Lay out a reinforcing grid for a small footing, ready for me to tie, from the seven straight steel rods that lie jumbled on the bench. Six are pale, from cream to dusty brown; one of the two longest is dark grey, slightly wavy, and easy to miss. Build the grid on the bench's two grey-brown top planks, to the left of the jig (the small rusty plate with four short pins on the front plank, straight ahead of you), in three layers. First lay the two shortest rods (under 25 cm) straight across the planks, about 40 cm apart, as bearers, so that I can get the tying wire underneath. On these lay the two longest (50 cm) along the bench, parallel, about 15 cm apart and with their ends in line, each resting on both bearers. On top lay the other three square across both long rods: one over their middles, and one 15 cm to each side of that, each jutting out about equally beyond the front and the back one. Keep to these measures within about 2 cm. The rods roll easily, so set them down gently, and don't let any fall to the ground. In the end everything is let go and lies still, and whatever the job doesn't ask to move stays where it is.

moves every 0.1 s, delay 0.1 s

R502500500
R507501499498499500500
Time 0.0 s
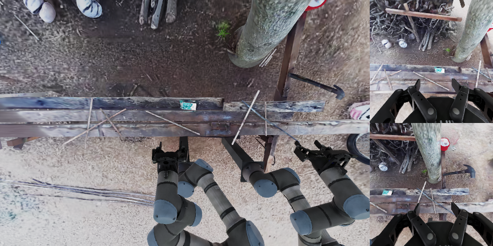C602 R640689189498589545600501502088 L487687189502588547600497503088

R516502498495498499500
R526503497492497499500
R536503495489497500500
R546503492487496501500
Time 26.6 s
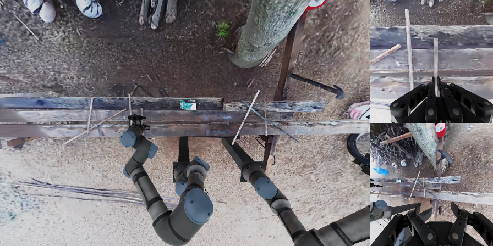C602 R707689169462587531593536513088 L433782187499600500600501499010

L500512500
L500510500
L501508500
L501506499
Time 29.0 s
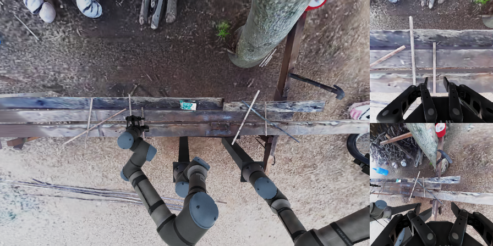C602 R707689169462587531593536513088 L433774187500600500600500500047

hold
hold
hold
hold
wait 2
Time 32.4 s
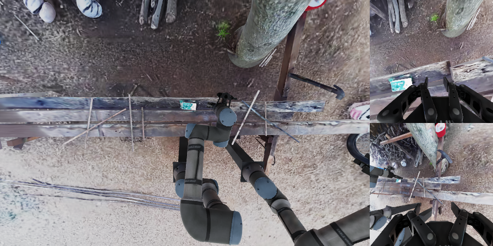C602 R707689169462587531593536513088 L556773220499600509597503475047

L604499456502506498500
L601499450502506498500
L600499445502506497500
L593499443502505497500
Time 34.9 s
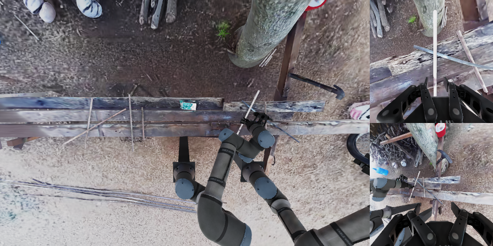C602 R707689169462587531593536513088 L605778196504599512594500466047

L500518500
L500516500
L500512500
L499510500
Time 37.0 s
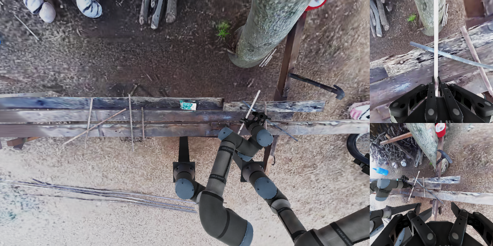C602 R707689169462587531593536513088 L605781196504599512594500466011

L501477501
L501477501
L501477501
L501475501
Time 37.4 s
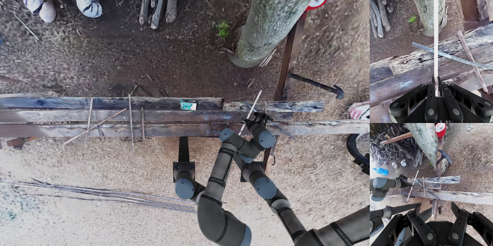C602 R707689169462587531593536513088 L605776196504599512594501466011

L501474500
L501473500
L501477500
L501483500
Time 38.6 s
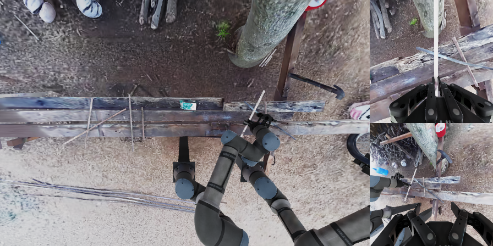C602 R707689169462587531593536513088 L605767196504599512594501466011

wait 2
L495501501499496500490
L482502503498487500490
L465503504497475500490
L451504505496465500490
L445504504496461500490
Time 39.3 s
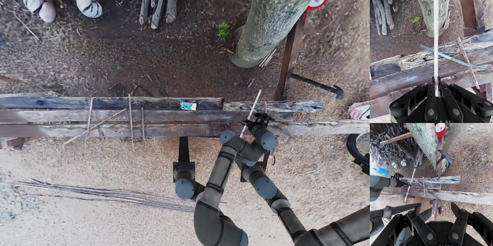C602 R707689169462587531593536513088 L602767196503599511597500475011

L451503503496465500490
L464502502497475500490
L477501501498484500490
L488501500499492500490
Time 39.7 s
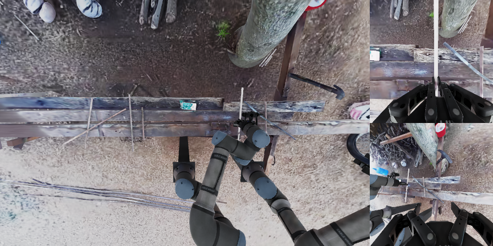C602 R707689169462587531593536513088 L590768197500600509600500503011

L494501500499496500490
L497500500
hold
hold
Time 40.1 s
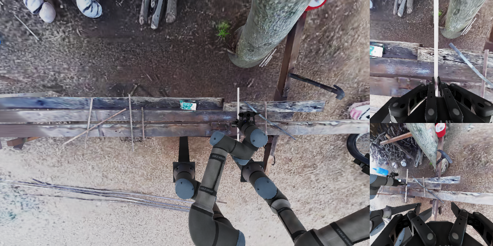C602 R707689169462587531593536513088 L588768197500600508600500509011

hold
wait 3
L501505500
L501510499
L501515499
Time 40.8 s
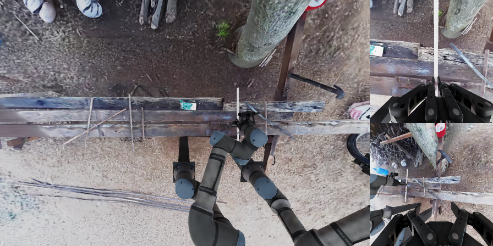C602 R707689169462587531593536513088 L588768197500600507600500509011

L500520497
L500522497
L500523497
L500523498
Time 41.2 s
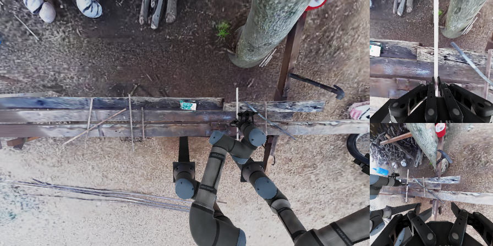C602 R707689169462587531593536513088 L588772197500600508600499509011

L500524498
L500523499
L500523499
L500523499
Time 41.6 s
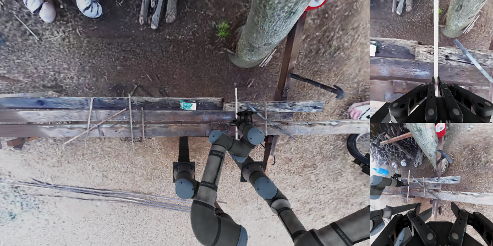C602 R707689169462587531593536513088 L588777197500600508600499509011

L500523499
L499521500
L499518500
L499515500
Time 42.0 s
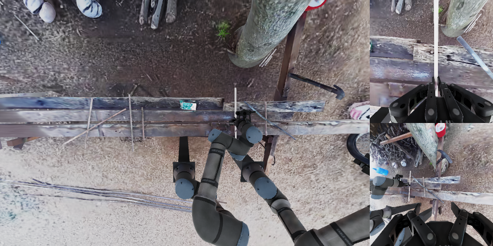C602 R707689169462587531593536513088 L588782197500600508600499509011

L499512499
L499509499
L499508499
L500506499500500501527
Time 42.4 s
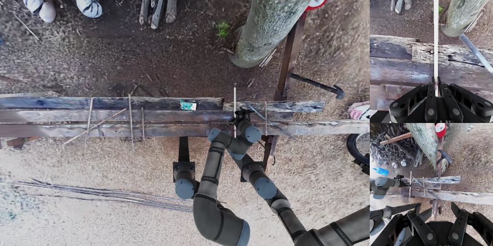C602 R707689169462587531593536513088 L588784197500600508600499509011

L500504499500500501527
L500503499500500501527
L500502499500500500527
L500496499500500500516
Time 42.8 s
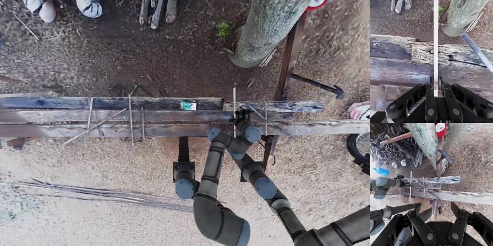C602 R707689169462587531593536513088 L588785197499600508600500509029

L500490500
L500484500500500500509
L500478500500500500509
L500476500500500500509
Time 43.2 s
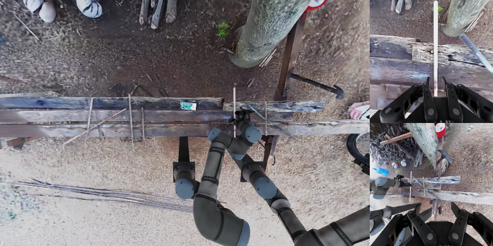C602 R707689169462587531593536513088 L588783197499600508600500509038

L500475500500500500509
L500475499
L500475499
L500475499
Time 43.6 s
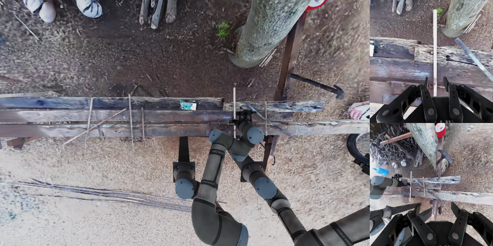C602 R707689169462587531593536513088 L588778197499600508600500509047

L500475500
L500474500
L500475500
L499481500
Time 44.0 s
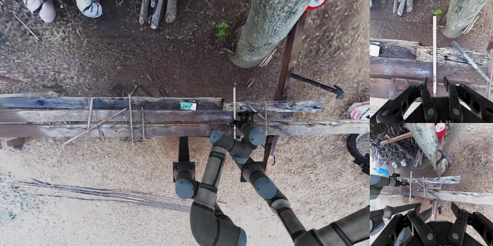C602 R707689169462587531593536513088 L588772197499600508600500509047

L499487500
L499492500
L500496500
L500497500
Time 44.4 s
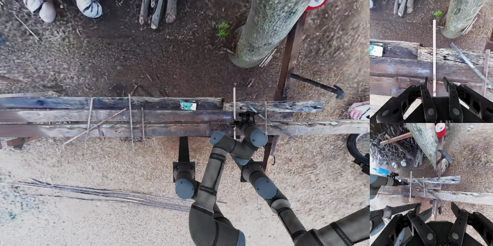C602 R707689169462587531593536513088 L588768197499600508600500509047

hold
hold
hold
hold
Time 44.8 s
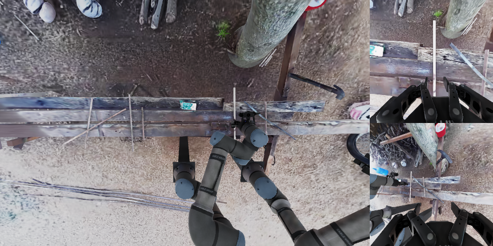C602 R707689169462587531593536513088 L588768197499600508600500509047

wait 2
L502501500
L507501501500497500500
L516500502500493500500
L527500503500488500500
L539500504499484500500
L550500503499480501500
L560500502499476501500
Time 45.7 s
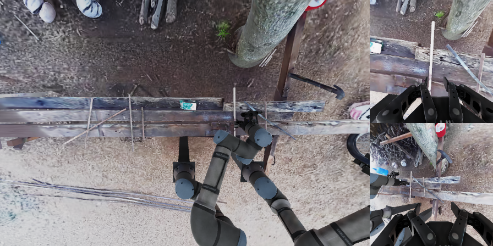C602 R707689169462587531593536513088 L594767198499600508598500517047

L569501500499473501500
L576503496500471501500
L581505492500469501500
L584506487501468501500
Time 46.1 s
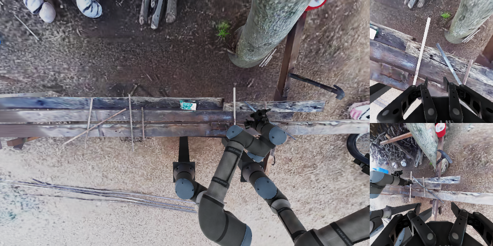C602 R707689169462587531593536513088 L609767199497600507593501538047

L585508483501468501500
L584509479501468502500
L581510476502470502500
L575511473502472502500
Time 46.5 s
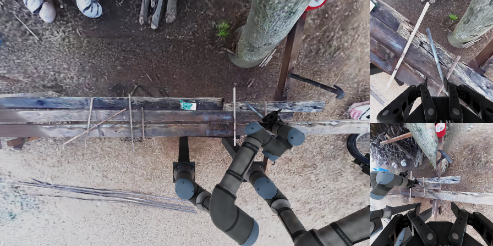C602 R707689169462587531593536513088 L629769196494600506579501561047

L568511473502474501500
L558511474502478501500
L547509477502482501500
L534508482501487501500
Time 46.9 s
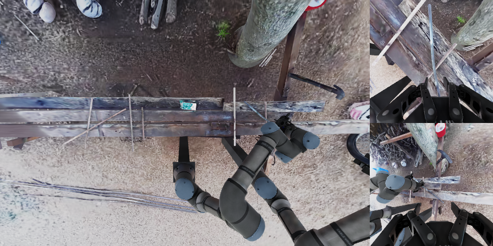C602 R707689169462587531593536513088 L646771190492599506564501577047

L522506488501491501500
L513504492500495500500
L506503495
L503502497
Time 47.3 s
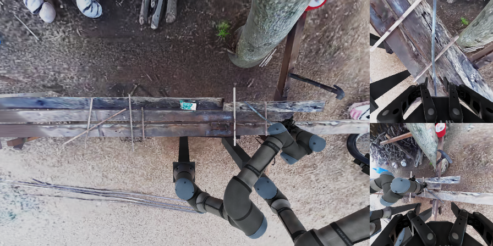C602 R707689169462587531593536513088 L653772187491599506557500582047

L502502498
L501502499
L501502499
hold
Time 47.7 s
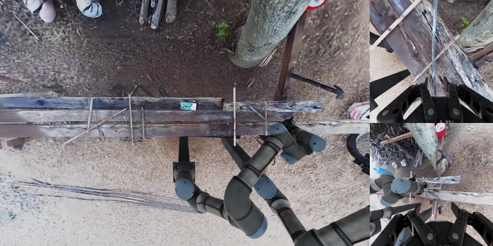C602 R707689169462587531593536513088 L653772187491599506557500582047

hold
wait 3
L501504499
L503509498
L504514497
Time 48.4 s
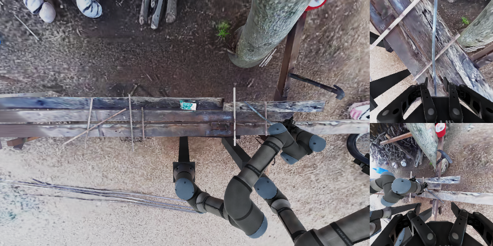C602 R707689169462587531593536513088 L653773187491599506557500582047

L504518497
L503520497
L502521498
L501521499
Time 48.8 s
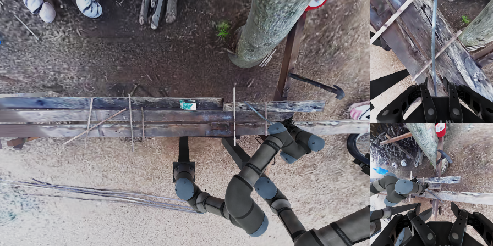C602 R707689169462587531593536513088 L655776186491599506557500582047

L499520499
L499518500
L498516500
L498513500
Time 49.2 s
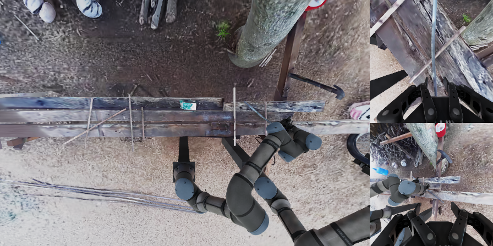C602 R707689169462587531593536513088 L655781186491599506557500582047

L498510500
L498508500
L498506500
L498504500
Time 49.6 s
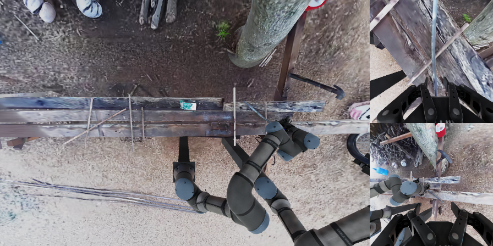C602 R707689169462587531593536513088 L655783186491599506557500582047

L498503501
L499502501500500501460
L499502501500500501460
L499501500500500501460
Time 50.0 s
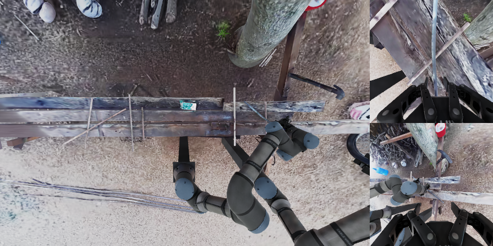C602 R707689169462587531593536513088 L655784186491599506557500582047

hold
L500500500500500500468
L500500500500500500483
L500496500501500500483
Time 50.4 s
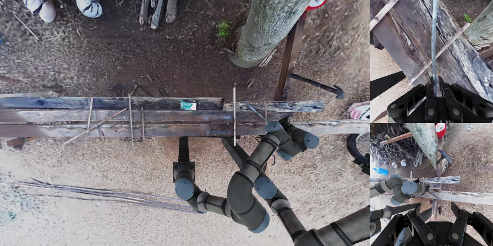C602 R707689169462587531593536513088 L654784186490599506557501582018

L500492500501500500483
L500486500
L500480500
L501475500
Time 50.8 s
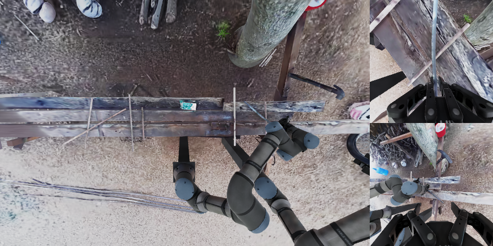C602 R707689169462587531593536513088 L654784186490599506557501582018

L501473500
L501472500
L501477500
L501477500
